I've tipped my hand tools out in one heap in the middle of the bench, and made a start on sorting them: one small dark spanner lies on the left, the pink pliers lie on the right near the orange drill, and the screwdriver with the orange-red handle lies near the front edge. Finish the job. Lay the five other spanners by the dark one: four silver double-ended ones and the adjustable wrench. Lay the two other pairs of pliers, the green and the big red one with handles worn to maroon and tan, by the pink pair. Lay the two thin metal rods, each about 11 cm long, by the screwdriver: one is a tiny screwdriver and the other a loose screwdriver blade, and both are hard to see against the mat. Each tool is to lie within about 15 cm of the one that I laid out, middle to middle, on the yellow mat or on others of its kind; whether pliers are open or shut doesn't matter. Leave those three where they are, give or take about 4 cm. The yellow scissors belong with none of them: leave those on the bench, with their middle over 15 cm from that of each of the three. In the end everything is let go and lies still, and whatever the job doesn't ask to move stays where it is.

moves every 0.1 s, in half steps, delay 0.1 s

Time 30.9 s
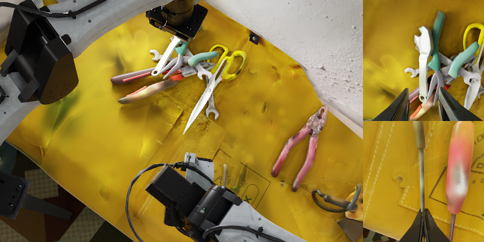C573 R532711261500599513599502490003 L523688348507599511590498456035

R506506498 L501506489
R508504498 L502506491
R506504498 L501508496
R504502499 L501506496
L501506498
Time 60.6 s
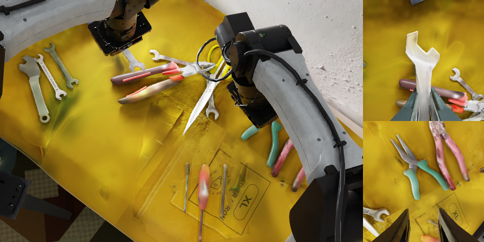C573 R566685306540592494549473417038 L492693341499599513583494555014

R372514561508524542515 L392518516511508511490
R371514559506528542511 L420538518512508507490
R371514559505530540516 L458568514509508504490
R371514557505530540510 L482584511507508502490
R375514556505528538514 L497570511504506501490
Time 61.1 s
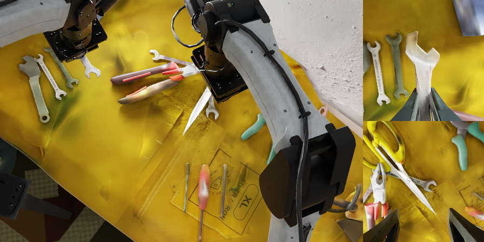C573 R546687319519598498544489411060 L473699341492598516584498554014

R378512553505528538510 L499560513502504501490
R401510547502524531510 L496550507499502502490
R422510534503520524505 L492546500497502505490
R452508515498514515500 L489534499495502505490
R473506499496510509500 L492524500495502505490
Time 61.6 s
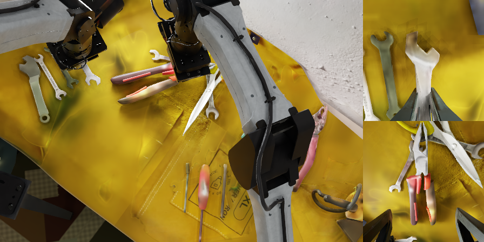C573 R525689333499600504531504405078 L472710340492598518585497552014

R482502497496506507500 L492518502497502505490
R484502496497504505500 L492516500
R486502496 L492516500497500505490
R487502497 L489516499495500505490
R487502497 L489514499495500505490
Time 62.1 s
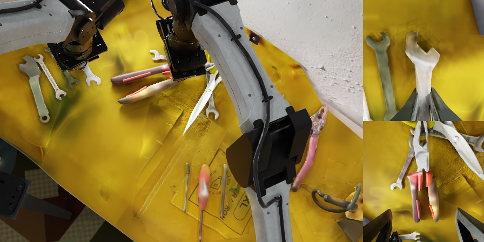C573 R524689333497600503528504404078 L472711341492598518586497551014

R489502499 L491508498
R494504500 L496502499
hold
hold
hold
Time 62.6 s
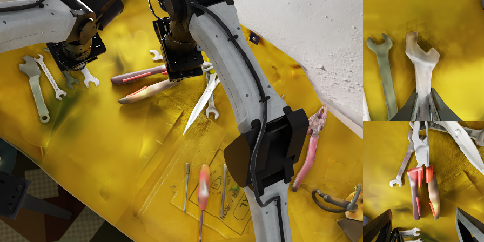C573 R522690332496600503528504404078 L471712341491598516586500551014

hold
hold
hold
hold
hold
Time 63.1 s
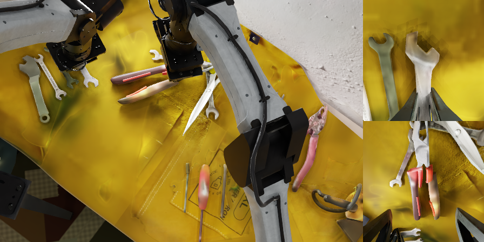C573 R522690332496600503528504404078 L471712340490598516586500551014

R493522510504494501500 L501498502500500500516
R485544519511488501500 L501498502500500500516
R481570514509484502500 L494478493497500503514
R480576510508480500500 L487458485493500506500
R483558513511484503500 L487420485493500506500
R488548516513488503500 L490390488
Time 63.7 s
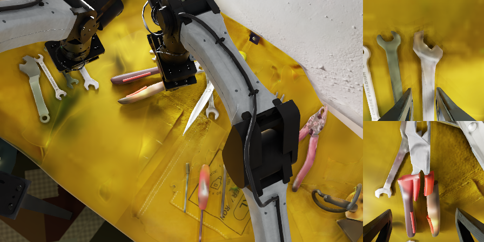C573 R520703331497600500533501406078 L470711339487598513586504551028

R495538512511494501500 L496368495
R497526511509496502500 L499362496503500497500
R498516509509496502500 L500390500505500496500
R499516504506496500500 L502416499505500495500
R502510501 L499450496
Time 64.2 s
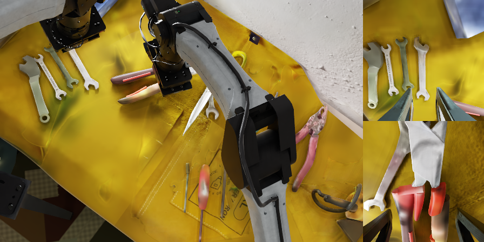C573 R520711332496600502535503406078 L471690341489598515586502551028

R501500504 L499468496
R499496504 L499476496
L499478498
L502478501505500495500
L502478501505500495500
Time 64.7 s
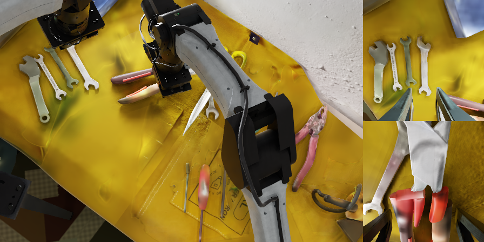C573 R520712332496600502535504407078 L471687341488598514586503551028

R502496499 L504480501505500495500
R502492501 L504484501
R501490502 L502492501
R502490501
R501492502
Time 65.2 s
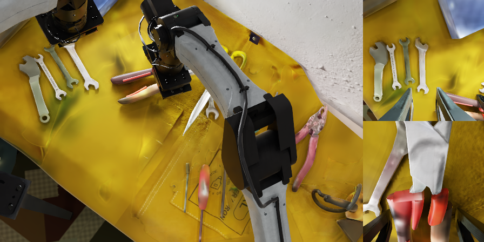C573 R520713332496600503537504407078 L471684341490598516586500552028

R502492501
R501492502
R501492502
R499492502
R499494502
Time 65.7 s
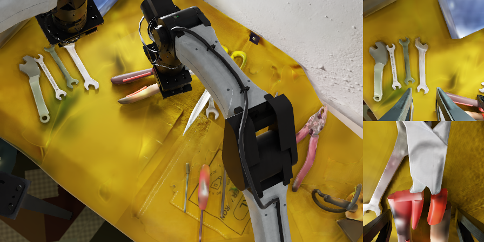C573 R520713332497600503537504407078 L471684341490598516586500552028

R501496502
hold
hold
hold
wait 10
R498500499498500501460
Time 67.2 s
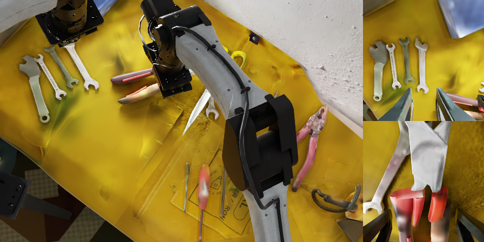C573 R520712332497600504537505407078 L471684341491598516586500552028

R498500499498500501460
R498502501498500501460
R501508496498500499460
R501508496498500499460
R501508498498500499460
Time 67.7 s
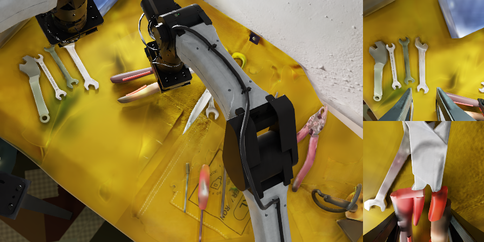C573 R520711332496600504537505407057 L471684341491598516586500552028

R506490490495500497490
R508470483491500496490
R509444481493500496490
R506422486
R506404486
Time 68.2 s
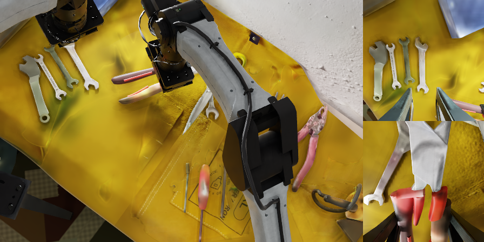C573 R520708331498600501537502407057 L471684341491598516586500552028

R508382485
R502380499507500504490
R498396507510500506490
R500438500505500503490
R503470495
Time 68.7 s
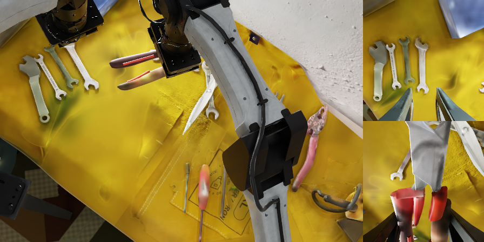C573 R520689332496600505537506407057 L471684341490598516586500552028

R504502491
R502510493
R498510501
R499510502
R499510502
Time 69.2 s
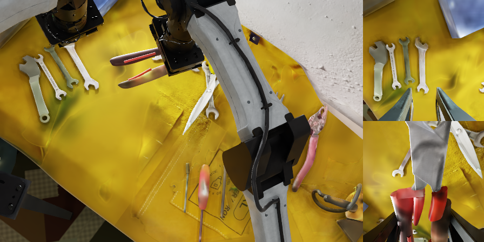C573 R520684331496600505537507407057 L471684341490598516586500552028

R499510502
R499510502
R497508503
R499506502
R499506502
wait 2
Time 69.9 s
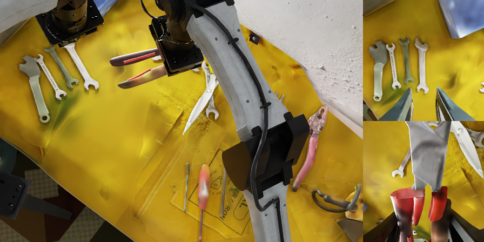C573 R520685331495600505537507407057 L471684341490598516586500552028

hold
hold
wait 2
R520502496505494503490
R540504495510486506490
R580496473510474506490 L519502501500520500500
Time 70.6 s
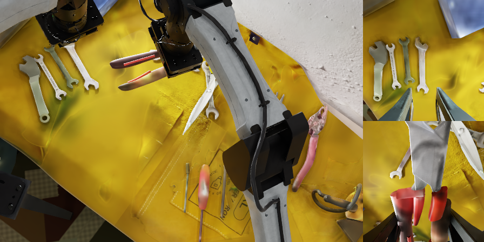C573 R521689330497600502539503408057 L471684341490598516586500552028

R604464473519466509490 L538504504500540500500
R618446469524460510490 L563506503498570501500
R620450460521454509490 L582504502498592501500
R616468455516450506490 L591504499496608501500
R616484448511448503490 L591504499496614501500
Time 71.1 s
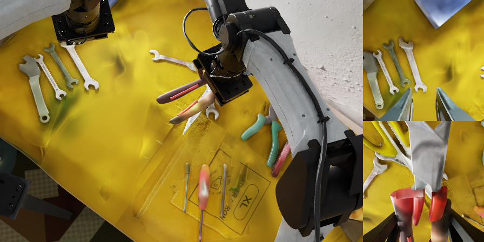C573 R546691318495600500554502416057 L479686342494598517598502522028

R618490446509448502490 L589504500497618503500
R618490446509448502490 L589506498495620504500
R618486448511446503490 L588504496495620504500
R618488448513444501490 L588506494495620504500
R610498456515446500490 L584506489493620504500
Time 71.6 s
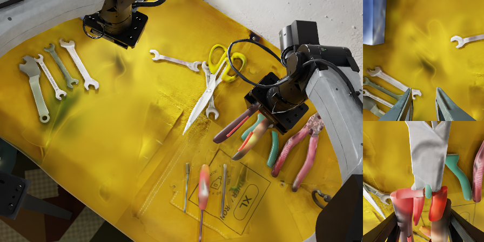C573 R572694305494600497573502432057 L495687343504599514589504454028

R598508466514448498490 L581506484491622505500
R562534485514460498490 L578506482489622505500
R532556497512470499490 L573508479488622508500
R505552503510480499490 L573508477488620508505
R499542504508488500490 L570510476488620508505
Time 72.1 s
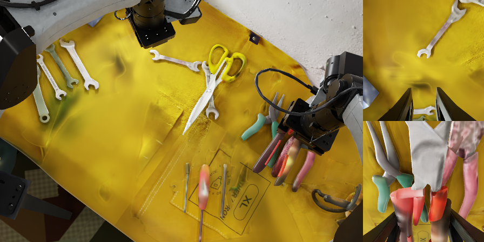C573 R588702297494600498586505449057 L512689345508599507536504407029

R499532504504494501490 L564508482493604504500
R498530501500498500490 L559506488496586501500
R498518499 L532502483496558501500
R498510499 L515500479494534502500
L499502473492518502500
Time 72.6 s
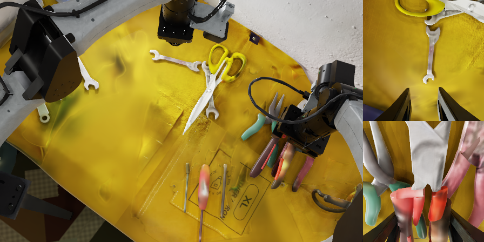C573 R588709297494600499588505452057 L524690347510599504484505401033

L502500479492510500500
R497500497 L505500482493508498500
R497500497 L505500482493506498500
R497498497 L506500486495504497500
R497498497 L505500488
